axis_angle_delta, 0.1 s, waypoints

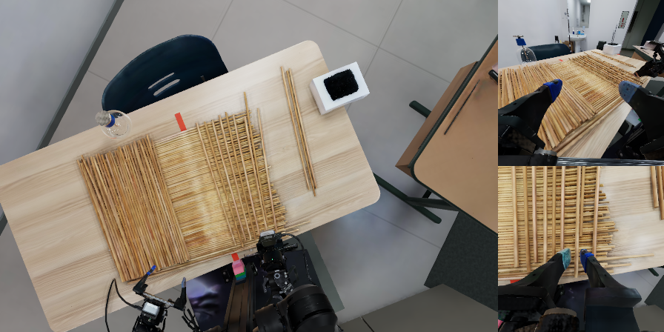R 140 -133 42, 63 -13 -77, -19 -98 1, 14. L 151 188 135, 72 -70 3, -70 -72 3, 91. Camera 314 -139 1356, 4 -2 -100, -39 -92 0

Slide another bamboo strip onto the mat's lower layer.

right position: -0.1 -0.1 0.0; rotation: 0.40 0.03 0.91 0.2; gripper: 1.3
